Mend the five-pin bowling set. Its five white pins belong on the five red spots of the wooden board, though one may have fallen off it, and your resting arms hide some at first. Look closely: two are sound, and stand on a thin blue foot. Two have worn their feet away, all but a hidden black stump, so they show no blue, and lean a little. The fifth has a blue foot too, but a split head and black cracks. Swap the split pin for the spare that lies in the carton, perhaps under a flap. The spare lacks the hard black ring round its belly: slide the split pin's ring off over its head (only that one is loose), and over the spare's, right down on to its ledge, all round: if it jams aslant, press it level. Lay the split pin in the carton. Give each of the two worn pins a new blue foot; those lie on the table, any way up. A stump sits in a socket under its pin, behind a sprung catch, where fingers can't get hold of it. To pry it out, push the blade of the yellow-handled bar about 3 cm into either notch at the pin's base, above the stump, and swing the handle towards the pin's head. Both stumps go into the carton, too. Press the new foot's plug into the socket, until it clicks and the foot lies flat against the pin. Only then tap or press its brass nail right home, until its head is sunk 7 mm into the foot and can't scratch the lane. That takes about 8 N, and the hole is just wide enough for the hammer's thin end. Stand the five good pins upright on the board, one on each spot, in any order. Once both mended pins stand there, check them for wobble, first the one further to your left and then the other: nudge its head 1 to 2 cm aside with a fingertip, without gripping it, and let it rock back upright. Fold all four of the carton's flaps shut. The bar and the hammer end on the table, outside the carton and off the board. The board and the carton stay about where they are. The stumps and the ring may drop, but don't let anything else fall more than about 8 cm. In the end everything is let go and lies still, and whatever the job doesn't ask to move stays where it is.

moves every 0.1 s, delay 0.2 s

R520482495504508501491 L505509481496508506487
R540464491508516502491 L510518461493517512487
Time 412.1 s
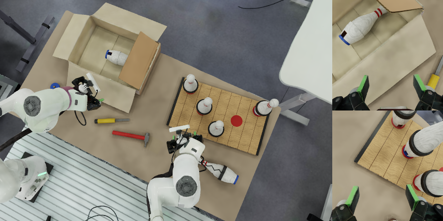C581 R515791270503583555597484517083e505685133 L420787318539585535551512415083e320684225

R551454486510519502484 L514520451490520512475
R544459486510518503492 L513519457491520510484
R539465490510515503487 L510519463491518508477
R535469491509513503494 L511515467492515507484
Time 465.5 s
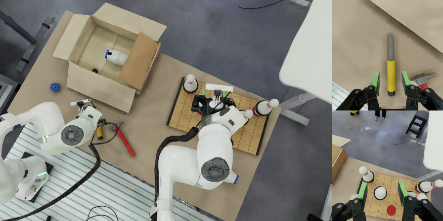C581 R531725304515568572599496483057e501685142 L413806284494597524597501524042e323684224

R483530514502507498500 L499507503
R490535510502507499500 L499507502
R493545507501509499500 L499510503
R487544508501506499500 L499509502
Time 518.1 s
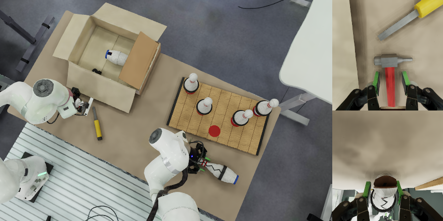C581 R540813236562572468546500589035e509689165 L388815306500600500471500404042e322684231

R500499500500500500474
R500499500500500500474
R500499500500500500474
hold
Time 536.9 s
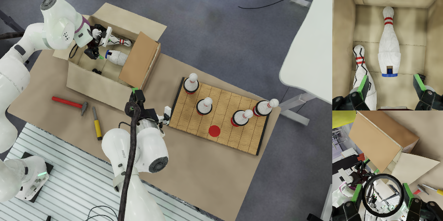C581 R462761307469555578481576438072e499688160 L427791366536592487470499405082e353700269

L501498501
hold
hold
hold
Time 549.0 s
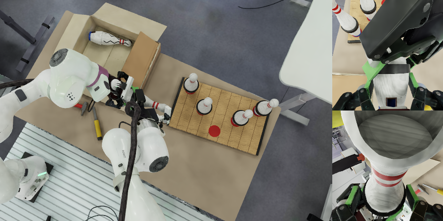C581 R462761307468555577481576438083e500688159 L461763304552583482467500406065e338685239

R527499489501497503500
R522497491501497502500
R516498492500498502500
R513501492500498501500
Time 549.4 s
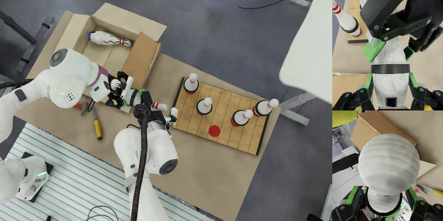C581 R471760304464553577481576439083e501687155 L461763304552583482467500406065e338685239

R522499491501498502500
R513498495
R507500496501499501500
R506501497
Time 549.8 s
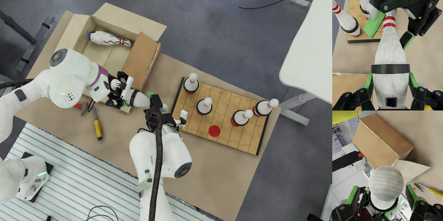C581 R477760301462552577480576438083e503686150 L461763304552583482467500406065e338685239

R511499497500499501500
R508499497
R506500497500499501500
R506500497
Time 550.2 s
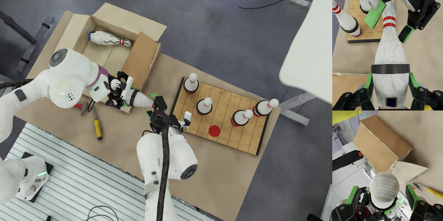C581 R480760300460551576480576438083e503686148 L461763304552583482467500406065e338685239

R507499497501499501500
R507499497
R504499498
R501499500500499500460
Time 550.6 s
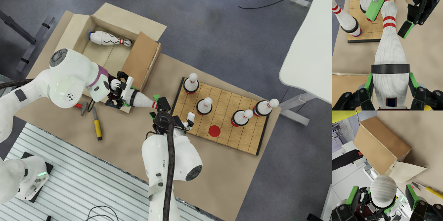C581 R482760299459551576480576438083e504685147 L461763304552583482467500406065e338685239

R499500501500499500460
R500500501500500500460
R500500501500500500460
R500500501500500500460
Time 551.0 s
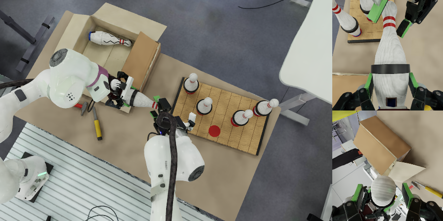C581 R483760298458551575480576438061e504685146 L461763304552583482467500406065e338685239

R500500501500500500460
R500500501500500500460
R500500501500500500467
R500500501500500500474
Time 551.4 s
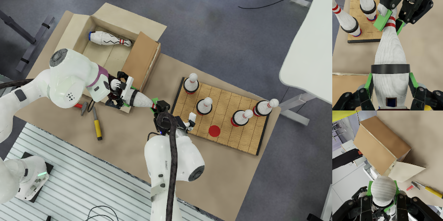C581 R483760298458551575480576438026e504685146 L461763304552583482467500406065e338685239

R500500500500500500474
R500500500500500500474
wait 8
L500500500500500500518
L500500500500500500518
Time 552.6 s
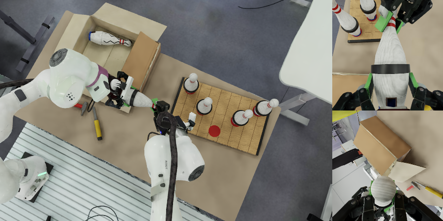C581 R483760299458551575480576438026e504685147 L461763304552583482467500406065e338685239

L500500500500500500518
L500501501500500500513
L499502502
hold
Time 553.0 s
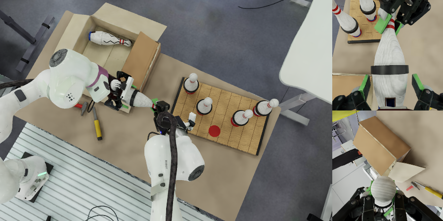C581 R483760299458551575480576438026e504685147 L461763304552583482467500406083e338685239

hold
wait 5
L478487508
L455474515
L448475520505498503492
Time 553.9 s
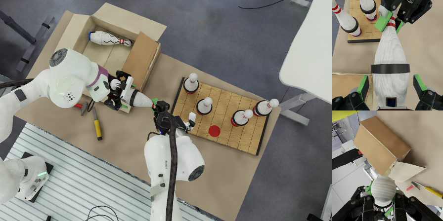C581 R483760299458551575480576438026e504685147 L460763306552583482467500406083e336685238

L461487517510497505492
R518500477502499490490 L490505513519493509475
R537501454503497479490 L500510512525490511481
R549500440502496475490 L506512508529489511464
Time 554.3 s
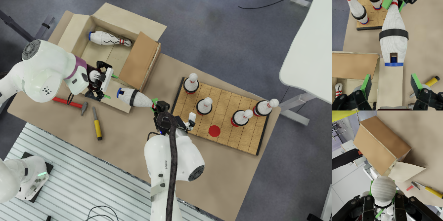C581 R485760297460552576485578439026e503686141 L443756315547588496471512405072e329684232

R547501445501495476490 L506516510529489511473
R550507465500495474490 L506517514529489510462
R551509477500494472490 L508514511526490509471
R529505492500496483490 L505508507518493505480
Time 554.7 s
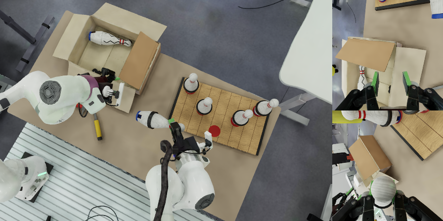C581 R506761275477562575520579442026e501687123 L447762318530587539480546414038e330684227

R525505498499496482490 L504507508519493504471
R532505500499493472490 L505509509524492506480
R548511503497493466490 L508520507517494504483
R546513507495492467490 L511525506506498500489
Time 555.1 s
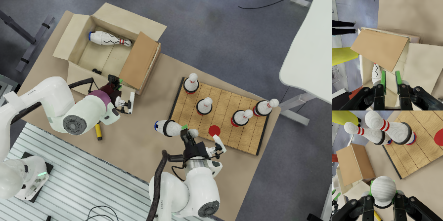C581 R521763272494567574551566445026e499687122 L448766321518573566483568429011e336684229

R547511513495492468490 L505518518
R548510513494492468490 L505510521
R542510512494493472490 L508502518
R536508510493495475490 L507501516
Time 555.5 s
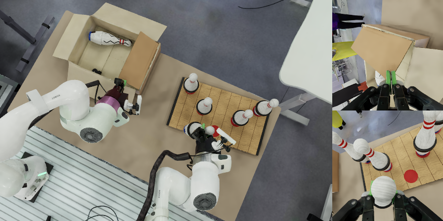C581 R540768275518569570582529450026e495686131 L451774327516570570484572432000e341686236

R524505508496496483490 L504500512
R517503505497498489490 L502499508
R506501504499498495490 L501499503
R502500503
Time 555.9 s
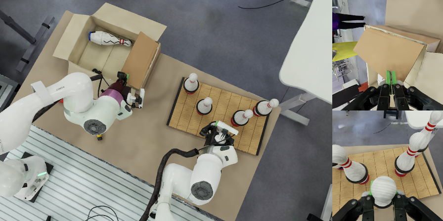C581 R552771278532567566589502455026e491687141 L453774332516570570485572432000e343687241

R499499502
hold
hold
R500504502 L495509504
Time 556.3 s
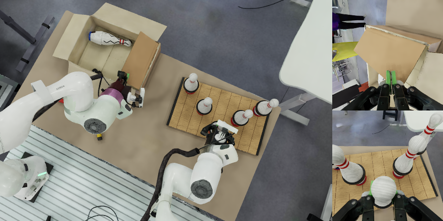C581 R552771278533567566589501455026e491687142 L453774332516570570484572432000e343687241

R500508501 L491516508
R500509501 L490519509
R501504501 L496509505
R500505501 L497506503
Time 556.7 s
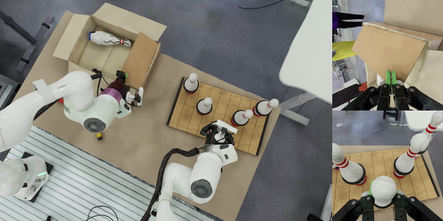C581 R552773278533567566589501455026e492687144 L450779335516570570484572432000e344687243

R500507501 L497507502
R500508501 L496510504
R501505501 L498507503
R500503500501501500530 L499505503
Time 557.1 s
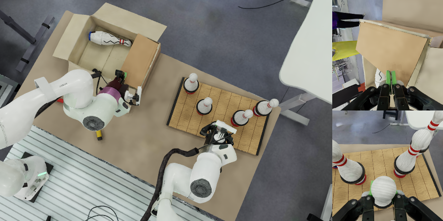C581 R552775279533567566589501455026e493687145 L449782336516570570484572432000e344687244

R500503500500500500530 L499505502
R500503500500500500530 L499507502
R500502500500500500522 L498507503
R500502500500500500513 L499505502
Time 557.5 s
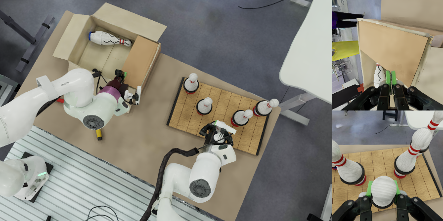C581 R552775279533566567589501455043e493687146 L448784337516570570484572432000e344688246

R500502500 L499502501
hold
hold
hold
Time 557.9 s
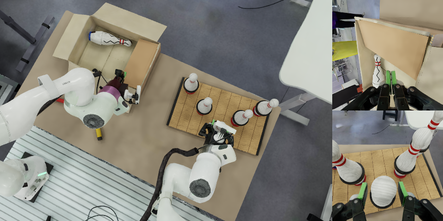C581 R552776279533567567589501454057e493687146 L448786338516570570484572432000e345688247

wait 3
L500483499495500502500
L500466499489500503500
L496471500478499504500
L491494498472498505500
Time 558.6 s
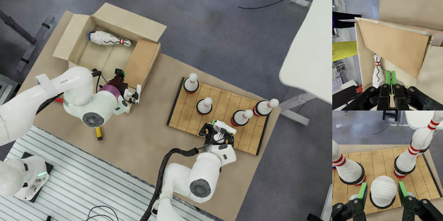C581 R552776279533566567589501455057e493687146 L448779338515574565484567427000e344688246

R494490488 L468509503477489494500
R488479477 L447501513488480483500
R483471469 L429499512495477481500
R482471470 L433502506493477481500
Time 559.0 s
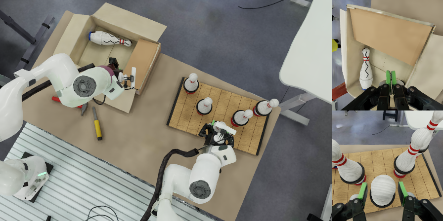C581 R551772275534566567589501455057e490687140 L435777342514589544503544410000e340686241

R488470485498499501500 L439502510491477482500
R490466498498498502500 L436501514491477482500
R492470518498498502500 L436501512491478482500
R494477528 L438500510491478482500
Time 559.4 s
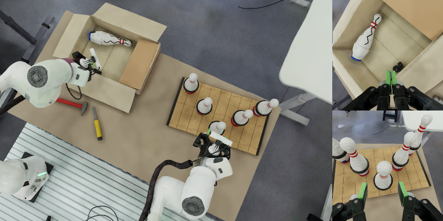C581 R545758268533567567590501456057e483690127 L406777347523588541547527416000e331684228

R495488537497498501492 L441503510489477482500
R496491539496496501492 L444504511488477482500
R494494539495495502484 L455512509490479480500
R494496539496495502491 L463517507493481478500
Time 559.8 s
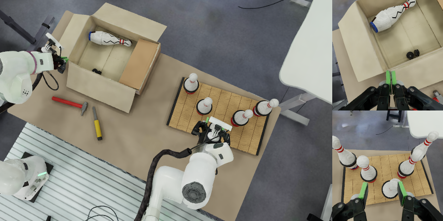C581 R542752282529570565592500460048e486688134 L379778352532587537578498438000e323684224

R493499539496496502485 L481525503497486477500
R497499523497498501492 L494522502501493483500
R496500523497498501492 L502522503502495485500
R496498513 L499519503501494486500
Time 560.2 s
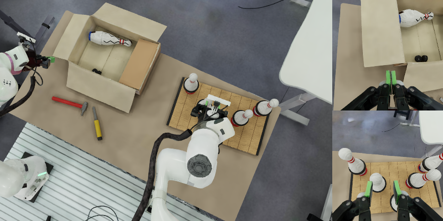C581 R540751297523574563594500465034e495686145 L368786354548577541585470457000e318684228

R495501525497497501491 L498524502501493482500
R500502515498498500491 L503518502501495485500
R495502525497498501493 L504526503501493480500
R495506530496497501492 L504528504500495486500
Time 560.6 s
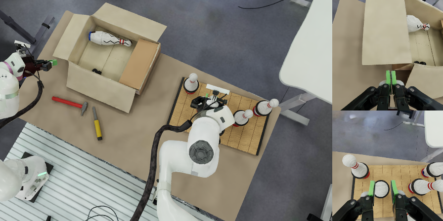C581 R538751305520576562595500469021e503687153 L367795354560565547580452465000e318684235

R493510540496496502492 L501533504502499495500
R497518536496496502487 L510520510
R495524530496496501494 L516510517
R493524521497497500490 L516504518
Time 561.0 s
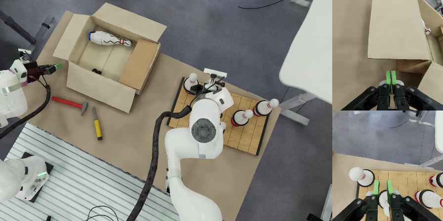C581 R537757318515579559597501474012e516690164 L368807356565558549575442468000e324685245

R498524517497497500495 L515502516
R499517510498498500495 L510499511
R498510507 L507500508
R499503502 L504501504
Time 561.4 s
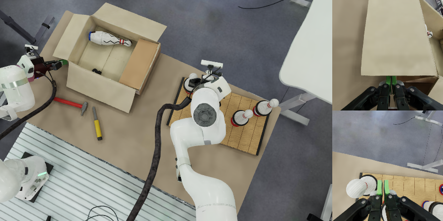C581 R535767326511582557598501479002e525695173 L373808362565558549575442468000e330687250

R498501500 L504500502
L503500501
L503500501
L502500501
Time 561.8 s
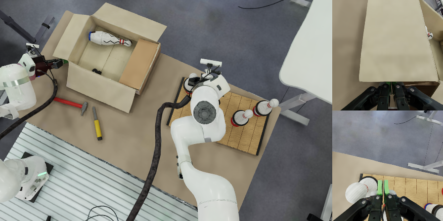C581 R535767326512582556598500479001e527696175 L374808362565558549575442468000e331687251

L502500501
hold
hold
hold
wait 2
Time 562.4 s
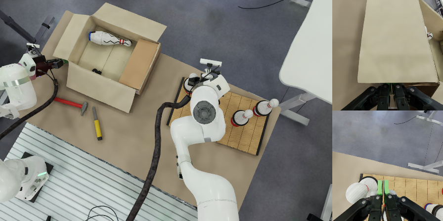C581 R535767326512582556598500479001e526696175 L374808363565557549575442468000e330687250

R498501500 L491489504
R495501500 L481478508500498500500
R494500500 L479477507
R495500501 L485475503500497500500
R495500501 L488474503499495500500
R495500501 L489473504500495500500
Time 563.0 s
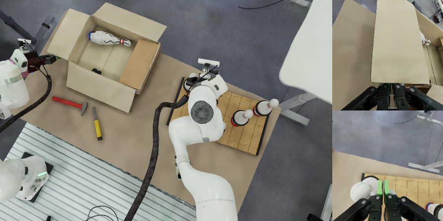C581 R533767327512582556598500479001e526696175 L368800366564557551576442470000e326685246

R495500501 L496472499500496500500
R496500501 L502472496499495501500
R495500501 L503472498500495501500
R495500501 L508475494500496500500
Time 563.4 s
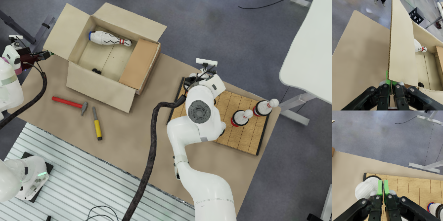C581 R531767327512582556598500479001e525696175 L366788367560557556578442476000e320684240

R495500502 L514478491499496500500
R496500502 L515477492500497501500
R495500502 L519482489
R495501502 L522489488499499500500
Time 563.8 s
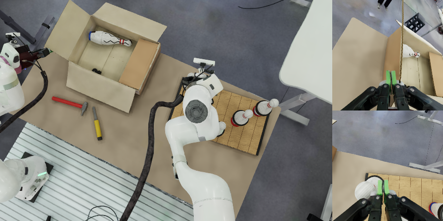C581 R528767327512582556598500479001e525696175 L371777365556557560579442480000e317684233

R495501502 L522488490
R498501501 L523493489
L526500488
L524502490
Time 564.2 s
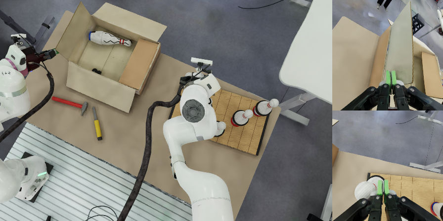C581 R527767327512582556598500479001e524696176 L380773361556558559579442481000e316684231

L523508495
L522512499
L524513498
R505500500 L517512502
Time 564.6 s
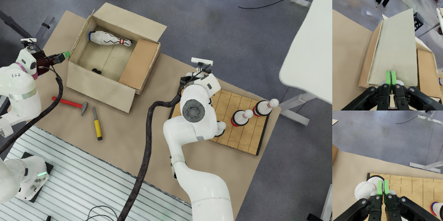C581 R527767327512582556598500479001e524696176 L391777357556558559579442481000e320684233

R510500499 L509511503
R511500498 L508511503
R507500498 L508508502
R502500498 L504503502
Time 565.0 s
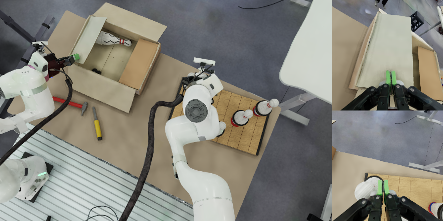C581 R531767327512582556598500479001e525696176 L398782357556558559579442481000e327684237

R504500498 L502503502
R506500498 L502504502
R508499497 L503506502
R507499497 L503506502
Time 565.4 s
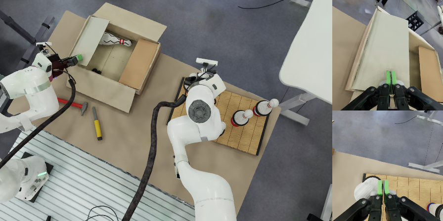C581 R532768327512582556598500479001e525696175 L399784357556558559579442481000e329684240

R506500497 L502505502
R505500497 L502504502
R503500498 L501502501
hold
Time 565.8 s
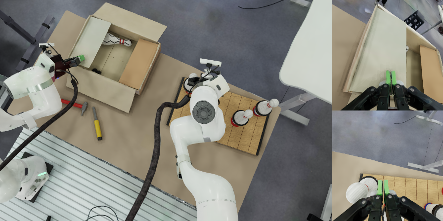C581 R535767326512582556598500479001e526696175 L401786358556558559579442482000e331685241

hold
L498499501
hold
hold
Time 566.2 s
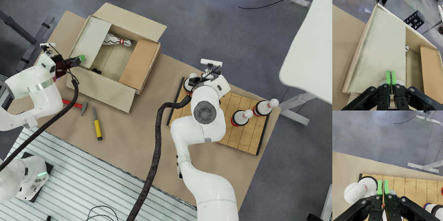C581 R535767326512582556598500479001e526696175 L401787358556558560579442482000e331685242

hold
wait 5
R518500487495510504499
R536500473491521507499
R546498467490525507499
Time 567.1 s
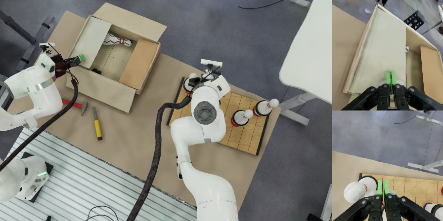C581 R538768324513583554596503473001e526695173 L401786358556558560579442481000e331685241

R540499469491525506499
R541502470492525505499
R542499470492526503499
R535499474493523502499
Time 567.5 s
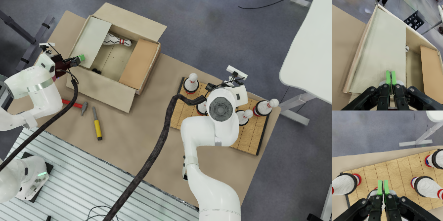C581 R557768310521591535579505439001e524693170 L401786358556558560579442482000e331685241

R531499478494520500499
R522500486497514499499
R515501491498509499499
R506501497499504500500
